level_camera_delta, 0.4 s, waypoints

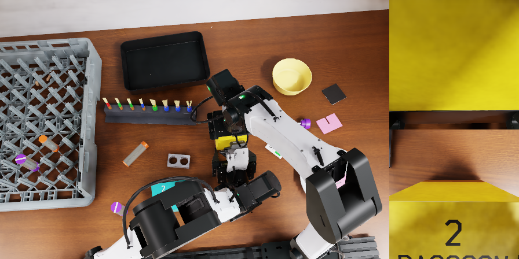R 86 818 322, -2 98 21, 99 -1 14, 78. L 91 902 283, -12 41 90, 99 0 13, 78. Camera 915, -1 93 36, 100 1 0

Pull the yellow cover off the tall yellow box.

R496469504503501503459 L497530489490506504459
